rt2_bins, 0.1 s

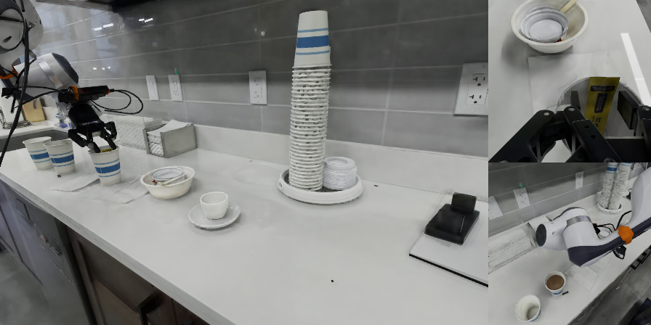R 511 245 119, -4 -77 -64, -100 5 0, 44. Camera 133 -581 337, 75 57 -34, 59 -80 -5

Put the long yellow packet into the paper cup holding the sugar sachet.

0 128 129 135 128 129 128 127
